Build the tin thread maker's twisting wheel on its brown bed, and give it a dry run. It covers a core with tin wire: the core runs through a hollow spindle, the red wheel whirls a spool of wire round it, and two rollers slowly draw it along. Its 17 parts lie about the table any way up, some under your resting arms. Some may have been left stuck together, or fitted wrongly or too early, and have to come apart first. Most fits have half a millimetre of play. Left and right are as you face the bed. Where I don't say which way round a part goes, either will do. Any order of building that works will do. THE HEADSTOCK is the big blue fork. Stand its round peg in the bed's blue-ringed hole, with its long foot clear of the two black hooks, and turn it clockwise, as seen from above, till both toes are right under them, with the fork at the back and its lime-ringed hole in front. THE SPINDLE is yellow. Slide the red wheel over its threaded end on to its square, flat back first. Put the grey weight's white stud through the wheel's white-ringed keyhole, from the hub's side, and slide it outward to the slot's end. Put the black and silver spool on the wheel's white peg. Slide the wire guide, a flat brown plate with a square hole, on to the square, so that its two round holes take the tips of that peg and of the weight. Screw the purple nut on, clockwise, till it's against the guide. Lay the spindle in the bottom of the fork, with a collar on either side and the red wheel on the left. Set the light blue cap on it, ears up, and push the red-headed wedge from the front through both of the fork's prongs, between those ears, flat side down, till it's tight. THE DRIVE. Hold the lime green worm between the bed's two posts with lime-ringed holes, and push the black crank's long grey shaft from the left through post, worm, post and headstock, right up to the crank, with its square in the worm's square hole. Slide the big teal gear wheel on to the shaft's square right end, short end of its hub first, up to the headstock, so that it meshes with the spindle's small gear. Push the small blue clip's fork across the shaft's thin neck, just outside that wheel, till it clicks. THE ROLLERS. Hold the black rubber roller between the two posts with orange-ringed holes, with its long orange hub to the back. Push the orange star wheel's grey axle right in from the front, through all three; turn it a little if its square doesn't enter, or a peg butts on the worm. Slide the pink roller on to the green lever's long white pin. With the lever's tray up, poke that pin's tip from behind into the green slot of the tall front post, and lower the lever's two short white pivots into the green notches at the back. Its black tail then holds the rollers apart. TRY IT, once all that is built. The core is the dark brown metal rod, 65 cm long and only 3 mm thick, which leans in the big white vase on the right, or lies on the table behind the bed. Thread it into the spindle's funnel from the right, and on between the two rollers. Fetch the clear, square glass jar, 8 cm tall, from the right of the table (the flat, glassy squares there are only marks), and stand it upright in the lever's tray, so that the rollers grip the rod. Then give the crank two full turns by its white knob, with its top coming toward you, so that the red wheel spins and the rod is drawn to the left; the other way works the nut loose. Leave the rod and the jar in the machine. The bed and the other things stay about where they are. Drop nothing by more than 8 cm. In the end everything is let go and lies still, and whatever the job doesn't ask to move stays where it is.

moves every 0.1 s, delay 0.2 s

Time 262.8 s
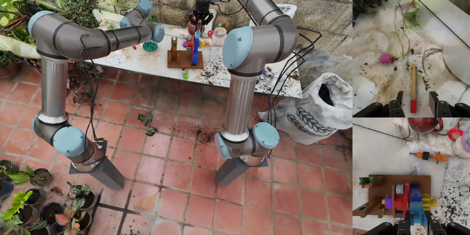C561 R539681494497600499600503504024 L441714515463587531573507568044

R500512500
R500513500
R499515500
R499515500
R499516500
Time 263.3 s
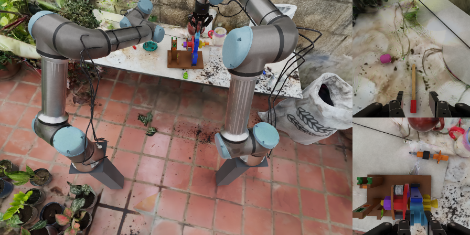C561 R539684494497600499600503504024 L441714515463587531573507568044

R500516500
R500514500
R500513500
R500510500
R500508500
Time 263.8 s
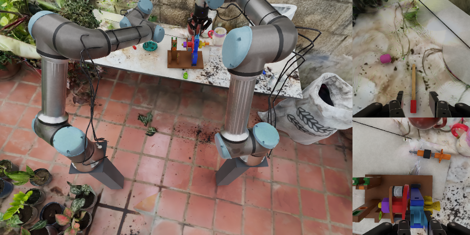C561 R539689494497600499600503504024 L441714515463587531573507568044

R500506500
R500504500
R500502500
hold
hold
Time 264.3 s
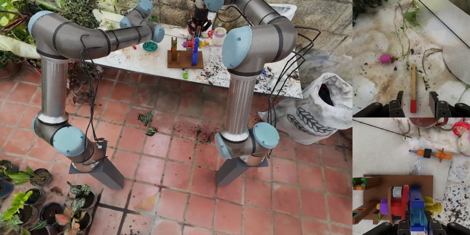C561 R539691494497600499600503504024 L441714515463587531573507568044

hold
R500501500500500500514
R500500500500500500508
R500500500500500501508
R500500500500500501508
R500500500500500500505
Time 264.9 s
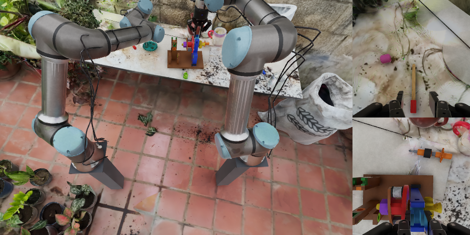C561 R539691494497600499600503504026 L441714515463587531573507568044

hold
hold
hold
hold
hold
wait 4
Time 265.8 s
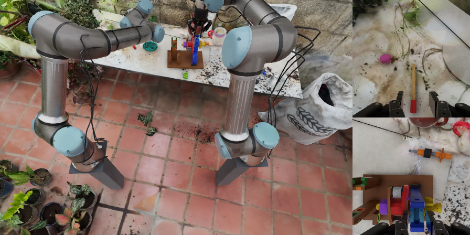C561 R539691494497600499600503504031 L441714515463588531573507568044

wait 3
R500492500 L503501494496500495500
R500485500 L507502489493500491500
R503472499499497502508 L510502484490500488500
R506461498498495503508 L513499481489500485500
R518472491494483509508 L511498485491500488500
R529487485490472515508 L508498490494500491500
R539503479490463522500 L504497494496500495500
R544514475491457528500 L502497498498500497500
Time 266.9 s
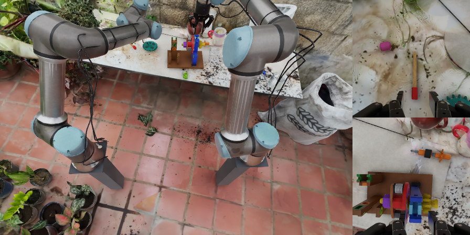C561 R541684493493600495599508512040 L444716510474594522574505567044

R548520473495456533500 L501497499
R549523472499456537500 L501497500
R550525472505459540500 L500497500
R550525473510461542500 L500498500
R550525473517465543500
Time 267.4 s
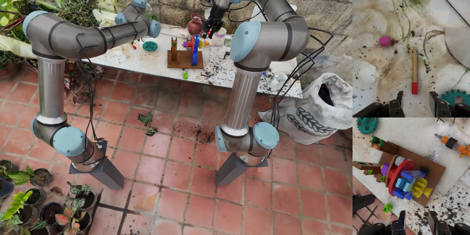C561 R555689485468592478577538551039 L444715510476595520574504567044

R550525473522468544500
R538519480519478534500
R526512486514486523500
R514506492509493513500
R507503496505497506500
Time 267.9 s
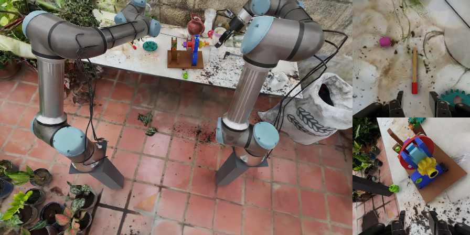C561 R569696478440576477536552578039 L444715510477595520574504567044

R503501498502499503500
R502500499
hold
hold
hold
